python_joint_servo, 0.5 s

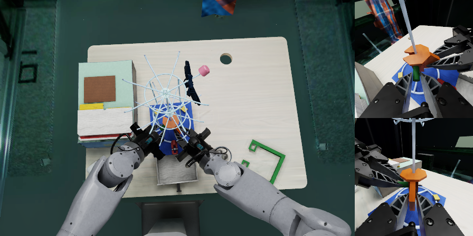R joints -83 -55 25 -72 31 -24 -7, 363 -47 111, 72 59 -35, 64 -77 2, 12. L joints 101 -74 -62 -88 14 14 -17, 365 6 117, 60 -52 -61, -75 -64 -20, 16. Camera 149 -38 1163, 23 -1 -97, -5 -100 0
right.servo_j([-1.452, -0.952, 0.431, -1.261, 0.545, -0.420, -0.113])
right.gripper.move(0.012)
left.servo_j([1.761, -1.294, -1.082, -1.536, 0.238, 0.245, -0.292])
left.gripper.move(0.016)

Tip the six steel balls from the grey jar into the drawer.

right.servo_j([-1.457, -0.948, 0.432, -1.273, 0.540, -0.408, -0.130])
right.gripper.move(0.019)
left.servo_j([1.762, -1.293, -1.081, -1.538, 0.238, 0.246, -0.291])
left.gripper.move(0.024)
